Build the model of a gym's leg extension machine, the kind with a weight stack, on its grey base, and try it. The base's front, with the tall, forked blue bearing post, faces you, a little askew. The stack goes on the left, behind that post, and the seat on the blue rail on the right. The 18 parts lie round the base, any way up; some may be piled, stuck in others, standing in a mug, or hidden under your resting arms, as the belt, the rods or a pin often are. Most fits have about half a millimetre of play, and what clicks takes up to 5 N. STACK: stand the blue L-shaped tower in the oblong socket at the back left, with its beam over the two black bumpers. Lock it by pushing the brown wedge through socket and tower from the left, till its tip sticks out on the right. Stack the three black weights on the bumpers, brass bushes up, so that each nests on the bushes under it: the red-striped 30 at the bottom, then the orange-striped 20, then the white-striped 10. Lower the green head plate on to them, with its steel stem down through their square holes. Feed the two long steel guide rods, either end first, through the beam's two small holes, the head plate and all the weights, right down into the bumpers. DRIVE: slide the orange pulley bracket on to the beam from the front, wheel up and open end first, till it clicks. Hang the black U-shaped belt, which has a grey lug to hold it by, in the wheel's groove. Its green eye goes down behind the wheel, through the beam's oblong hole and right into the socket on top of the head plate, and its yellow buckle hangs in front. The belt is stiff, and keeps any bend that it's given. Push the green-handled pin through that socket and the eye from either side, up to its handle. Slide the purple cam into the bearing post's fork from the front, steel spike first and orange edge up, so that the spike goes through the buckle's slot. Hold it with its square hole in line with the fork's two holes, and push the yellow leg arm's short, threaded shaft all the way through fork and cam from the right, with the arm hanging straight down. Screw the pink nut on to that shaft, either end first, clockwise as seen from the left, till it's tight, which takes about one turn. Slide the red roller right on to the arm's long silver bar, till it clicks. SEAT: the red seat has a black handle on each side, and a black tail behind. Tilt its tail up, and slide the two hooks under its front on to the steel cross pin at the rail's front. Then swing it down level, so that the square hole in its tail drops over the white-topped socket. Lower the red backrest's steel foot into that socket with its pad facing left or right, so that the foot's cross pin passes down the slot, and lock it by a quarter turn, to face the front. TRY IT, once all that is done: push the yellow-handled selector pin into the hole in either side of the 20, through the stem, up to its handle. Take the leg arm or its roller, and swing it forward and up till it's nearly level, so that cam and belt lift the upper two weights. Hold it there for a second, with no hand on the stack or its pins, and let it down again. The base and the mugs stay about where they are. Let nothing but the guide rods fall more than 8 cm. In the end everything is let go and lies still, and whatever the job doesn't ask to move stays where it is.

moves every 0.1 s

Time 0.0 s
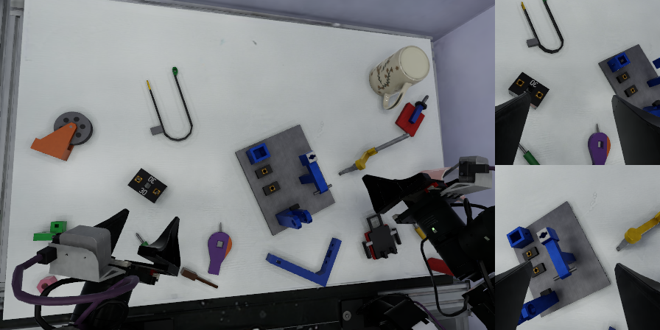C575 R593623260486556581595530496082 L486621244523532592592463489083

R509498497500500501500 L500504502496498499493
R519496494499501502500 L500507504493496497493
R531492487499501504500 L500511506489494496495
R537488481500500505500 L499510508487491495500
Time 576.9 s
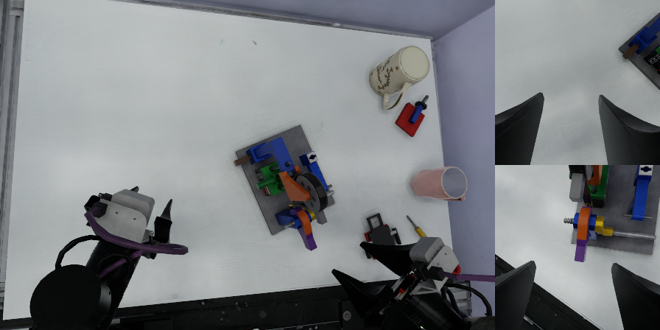C575 R571618224445556562581519555075 L486627252531541586595491470056

R514475475507485508500 L468530498487494515500
R514474473508485508500 L467533495486494516500
R512478475508486507500 L470528495487495514500
R513480473509486506500 L469529492485496515500
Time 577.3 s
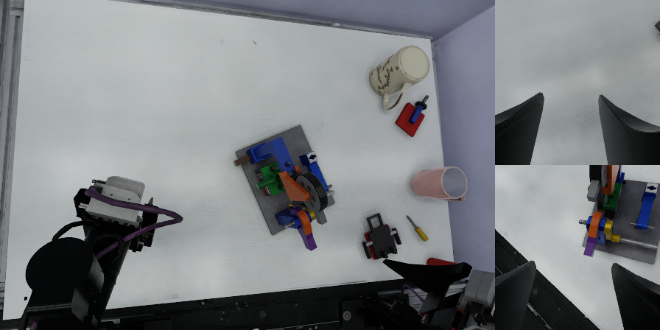C575 R576607217432543560572522566075 L478635252520555581597500476056

R513480471510485506500 L467530489484496515500
R512484474509487505500 L471526489486497513500
R513483470511486506500 L468529485484497514500
R513483467512485506500 L466530482481498515500
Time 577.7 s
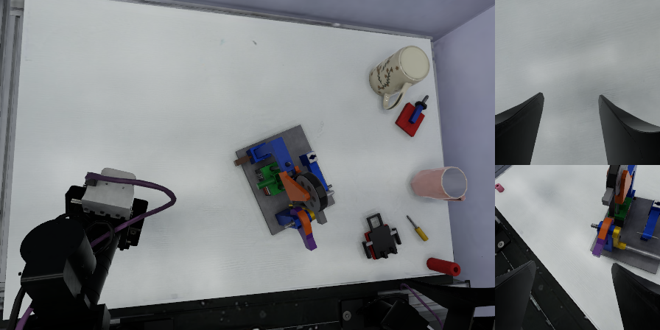C575 R580600209423530556563521575075 L470643250510567574597508479056

R510488473510488504500 L472524484484499512500
R507492477509490503500 L470525480482500512500
R504496480507490501500 L469526475480500513500
R502500486505492500500 L475520479484500510500
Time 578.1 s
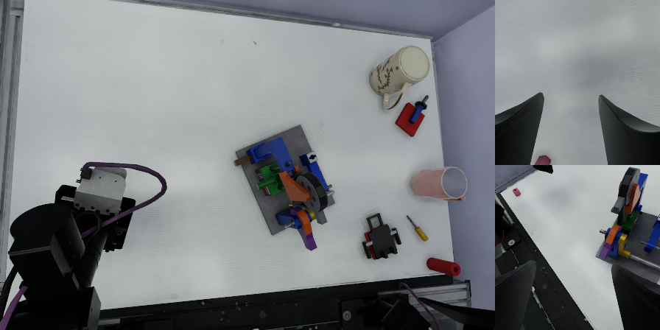C575 R583596203417521552556518581075 L461649246501578562597515479056

R501501490503494499500 L474522475481501510500
R499503493502496498500 L473522471478502510500
R499504495501496498500 L468524465474502511500
R500503497 L467525461472503511500
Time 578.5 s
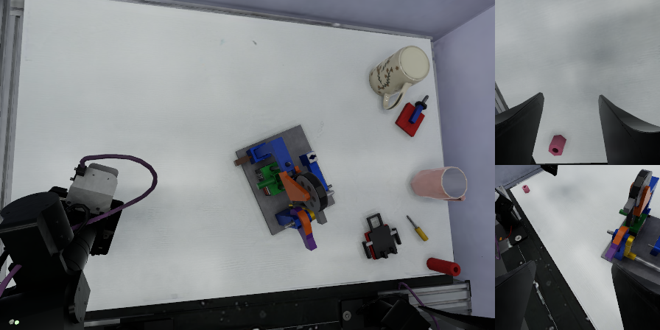C575 R583596201415520549552516584075 L454655241494588547595520476056

R503503502 L469523456471505510500
R500503498 L471520454470506509500
R499502496 L473516453469507507500
R499502498 L475514451468508506500
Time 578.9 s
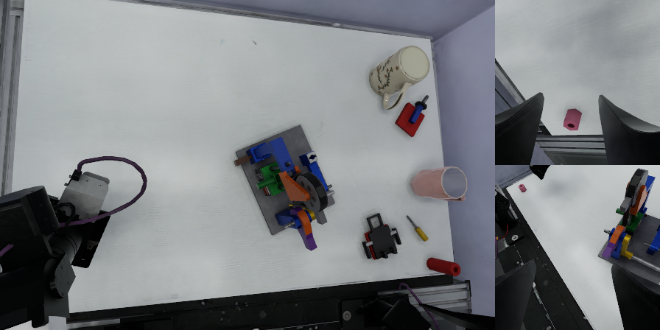C575 R583596201415521549552515584075 L445660231488596525592520468056

L478511451469508503500
L482508452471508502500
L487505458475507500500
L490502462478507499500
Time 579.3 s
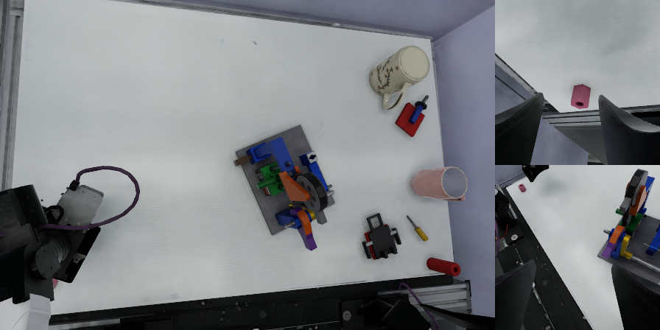C575 R584596201415520549552515584075 L439663222486599504590515459056

L492501466480506499500
L494500469482505498500
L496500471483504498500
L497500472484504497500
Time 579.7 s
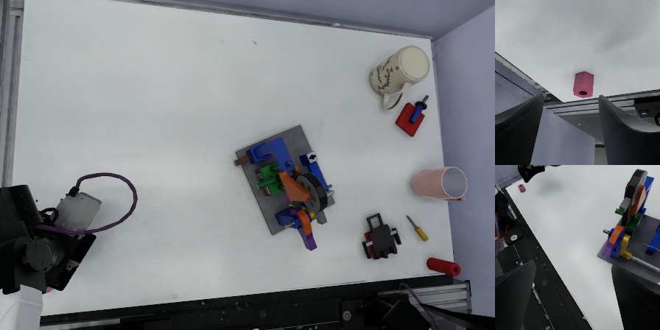C575 R584596201415520549552515584075 L437663218486599495588511454056

L499499476486503498500
L499499476487503497500
L499499476486503497500
L499499475486502497500
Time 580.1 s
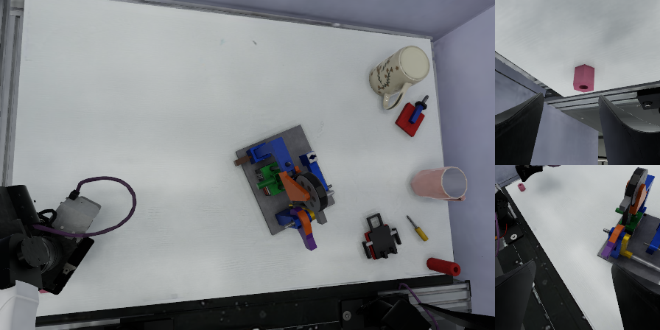C575 R584597201415521549552515584075 L436663216486598490587508452056

L500499477487502497500
L502499479489501497500
L502498481491501497500
L503498482492501497500
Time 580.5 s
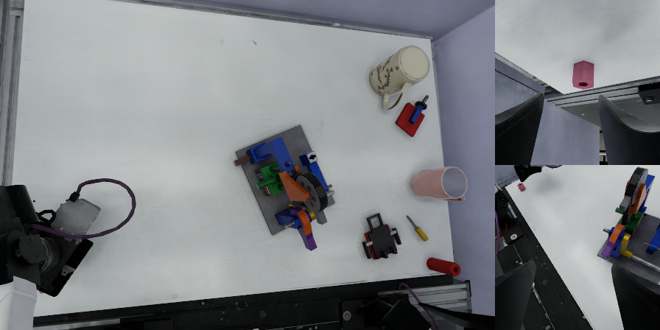C575 R584597201415521549552515584075 L435663215486598487587506451056

L503498482492501497500
L503498482492500497500
L503498484493500498500
L503499488494500498500
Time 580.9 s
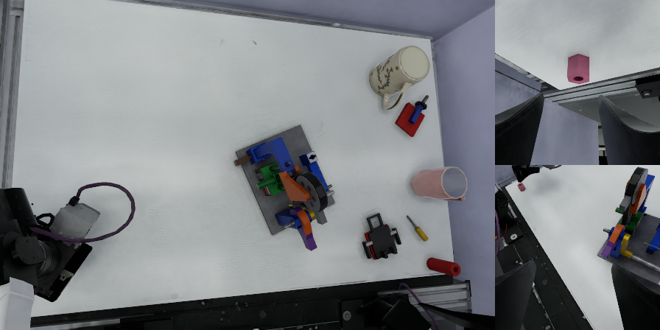C575 R584597201415521549552515584075 L435663212487598483587502451056

L503500492496500499500
L502500496
L501501498
hold
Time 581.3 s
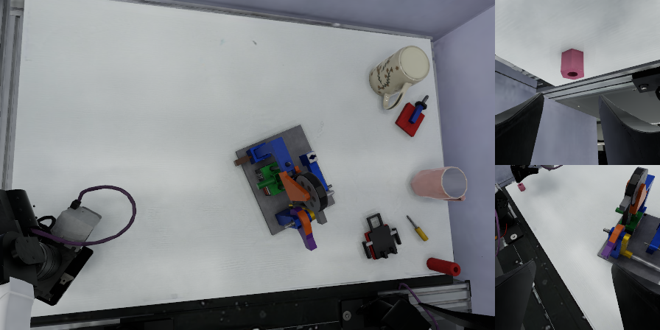C575 R584597201415521549552515584075 L436663210488597480587500450056

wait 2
L499508498500498500500
L497514495500495500500
L496520493500494500500
L496523493501494501500
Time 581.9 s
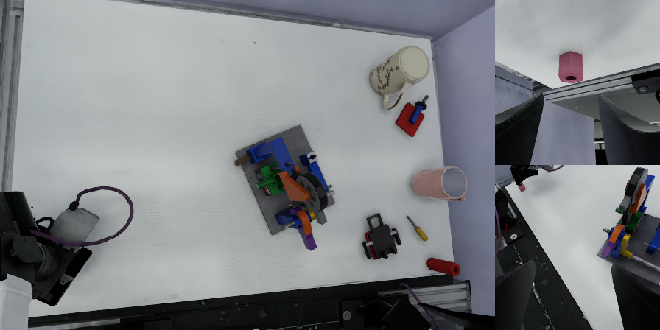C575 R584597201415521549552515584075 L435665209490597478588499453056

L497520496502496501500
L497517499503497502500
L497515501503498502500
L497515500502498501500
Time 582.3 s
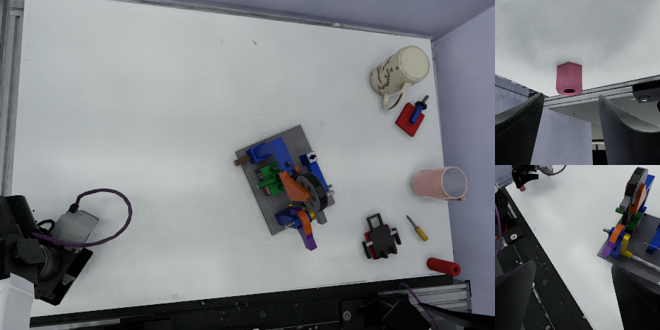C575 R584597201415521549552515584075 L435669208489597478589499454056

L498513499
L498513499
L498513498
L499512499
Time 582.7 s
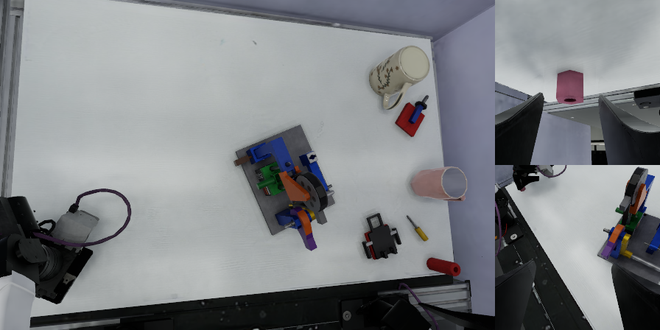C575 R584597201415521549552515584075 L434672207490597478589499455056

L499509499
L499507500
L499505500
L499505499
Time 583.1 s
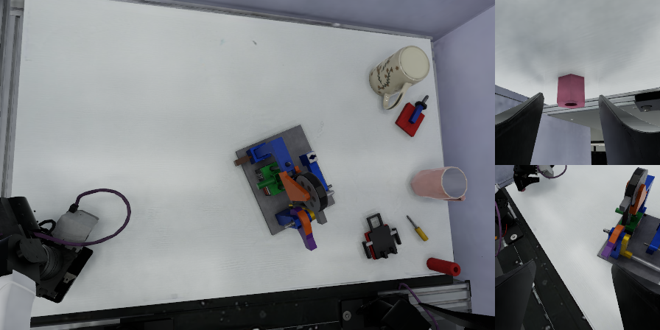C575 R584597201415521549552515584075 L434673207489597478590500455056

L500505499
L500504499
L500503500
hold
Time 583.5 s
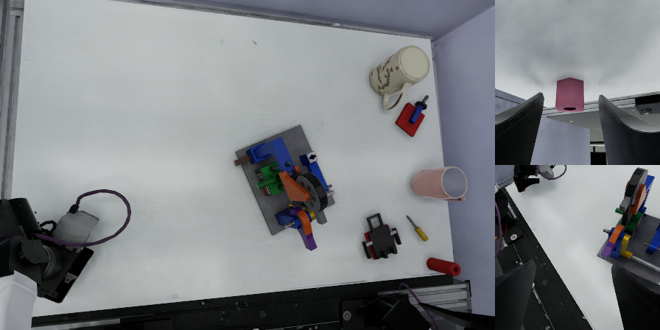C575 R584597201415521549552515584075 L434674207489597479590500456056

hold
hold
hold
L500500499500500500460
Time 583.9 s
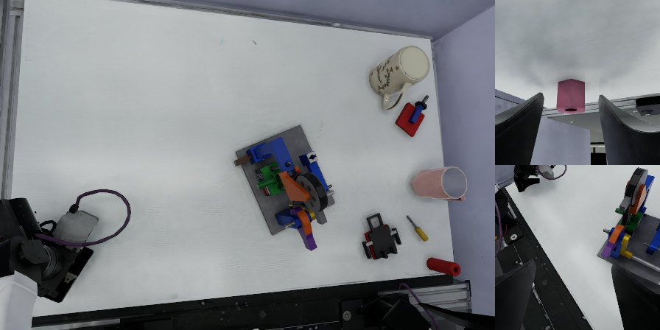C575 R584597201415521549552515584075 L434674207489597479590501456050

L500500499500500500460
L500499499500500500460
L500499500500500500475
L500499500500500500475
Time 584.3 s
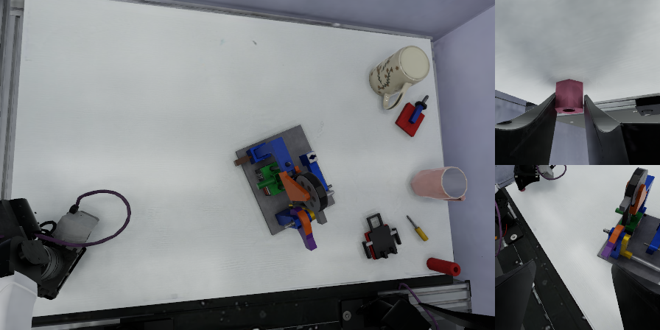C575 R584597201415521549552515584075 L434674207489597479590500456026

L500499500500500500475
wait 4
R496505505498498496460 L500490500
R491510510496496492460 L500481500
R484519517492493486460 L502474505503499500490
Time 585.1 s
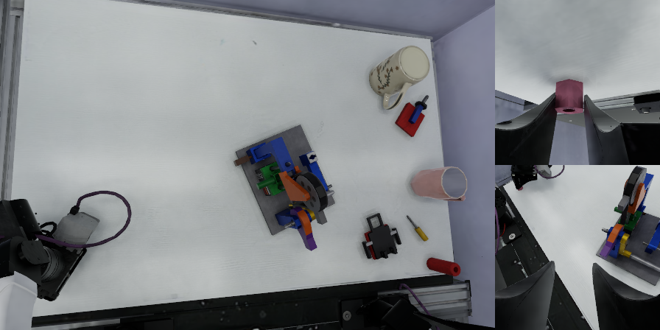C575 R583598203416524548552515584035 L434673206490597478590499456026

R479526521489489481462 L502467513506498501490
R480528523488487480467 L506475527514495502490
R482528522487485481484 L513486537519492502490
R486528520486484485500 L519496544523490500490
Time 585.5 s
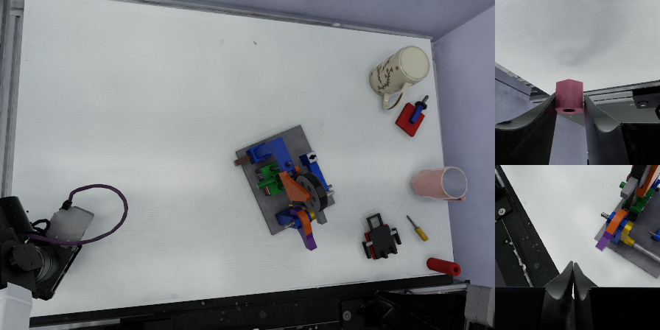C575 R575609213419547535548518586000 L435667211488598486591505459026

R487528518485482487500 L521499553527489499490
R492518508489485492500 L515499544522490499490
R493517507488485495500 L517498546523490497490
R493517508486484498500 L519498548524490496490
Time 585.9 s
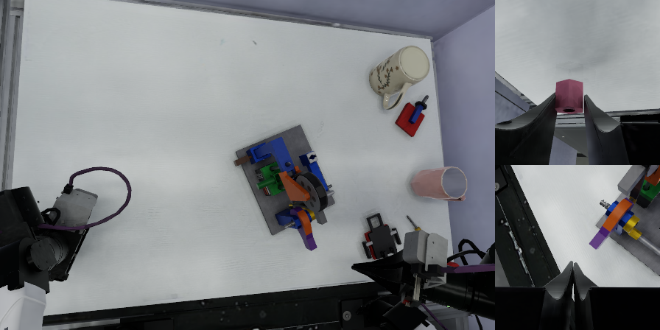C575 R572618220423560520542525587000 L439668219488599500594511467026

R495509505489487500500 L517497543522492496490
R494515509486487501500 L521495546524493495490
R494521509482486502500 L523494547525492494490
R496512506485488504500 L522495542522494494490
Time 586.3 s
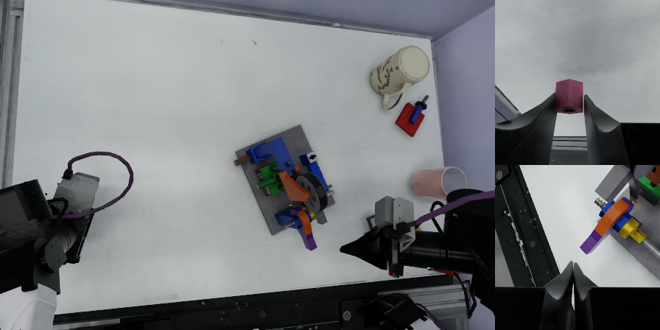C575 R571627228423564503535538586000 L444668230491598518596514476026

R496514511484489507500 L526493544523494492490
R497515509482490509500 L528491547524494490490
R496508507485491509500 L526490542521495491490
R497513511483493511500 L530486545523495489490
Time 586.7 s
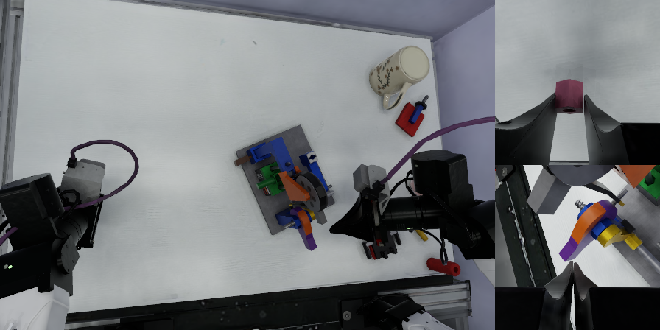C575 R571636235421561489529552580000 L449667239495595532598511482026

R498514510482494514500 L532484546524495488490
R498508509484495514500 L530484541522496489490
R500510511484497515500 L533480542523497487490
R499508510484498516500 L536477543523497485490
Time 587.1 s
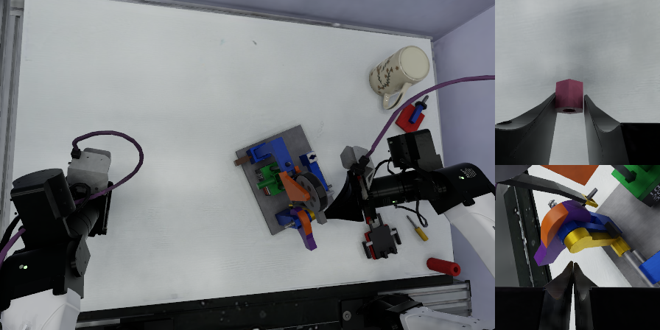C575 R572644242417552480523565573000 L456665247501589545599505487026

R498502508486499515500 L533478540521498486490
R499500506488501513500 L537475540522499485490
R498496502490501512500 L540472539522499484490
R497490500492501511500 L538473535521500485490
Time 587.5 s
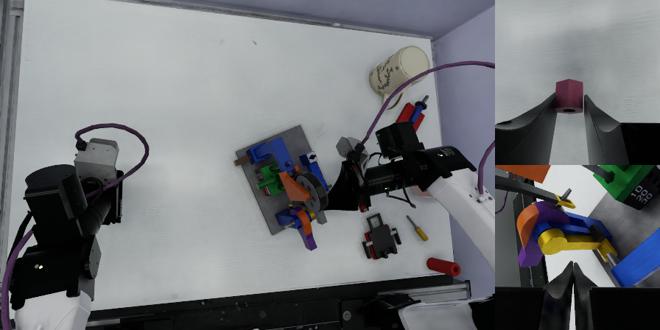C575 R573650246413543477518572567000 L464662255509582556599496489026

R496488498492500509500 L541468535521501483490
R496487496493500507500 L542465534522502481490
R496485494494500506500 L539466531520502483490
R496485494494500505500 L544464529520503481490
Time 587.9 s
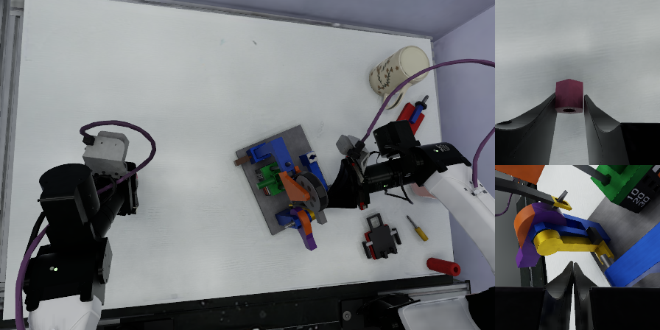C575 R573650246411540477515573566000 L473658261519573566598485489026

R496485494494500505500 L547462528520504480490
R497485494494500504500 L544464524518505481490
R497487494494500504500 L547464521517506479490
R498492493494500502500 L550463519517507478490
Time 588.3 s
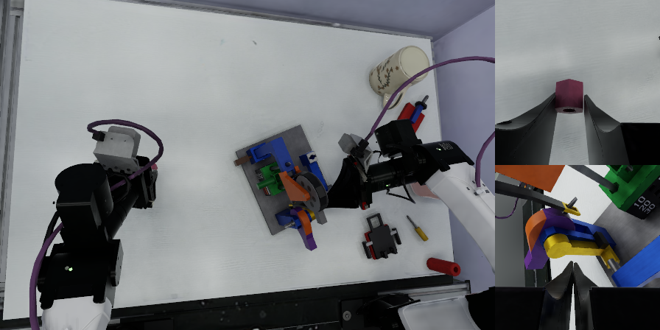C575 R572647246410536476513575565000 L483653265530563572595472485026

R499496494494500501500 L545466516515507480490
R500499495496500500500 L550467512514508478490
R500500497 L552467510513509476490
L545471508512508480490
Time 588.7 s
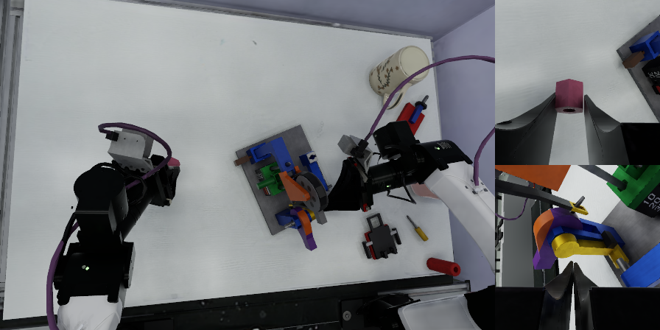C575 R572647245410534474512578562000 L495650267543552574588458478026

L549473504510510478490
L550476501508511477490
L544480500507511480490
L546484494504512479490
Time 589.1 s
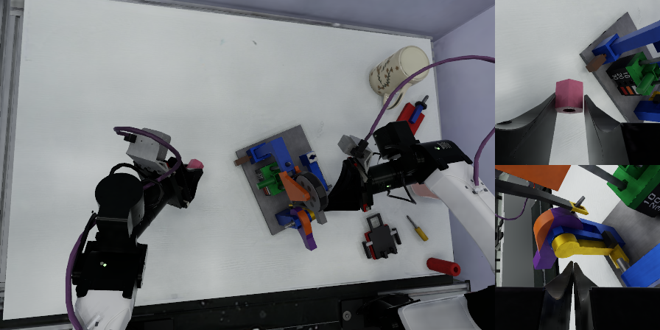C575 R572647245410534474512578562000 L505648266555543571579445472026

L547484490503513478490
L541483492504512481490
L543485486502514480490
L543484482502514479490
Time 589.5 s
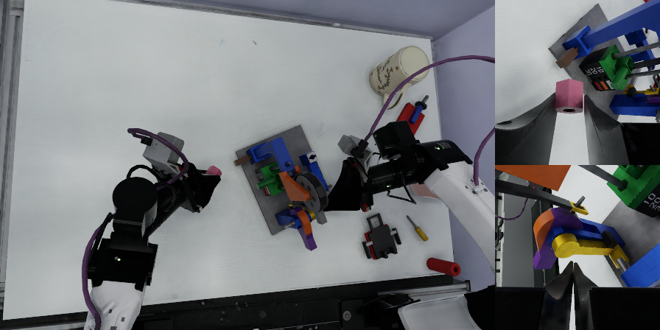C575 R572647245410534474512578562000 L515649263567536565567433469026

L537484484503513482490
L539485478501515482490
L539483476500516481490
L533483479501513483490
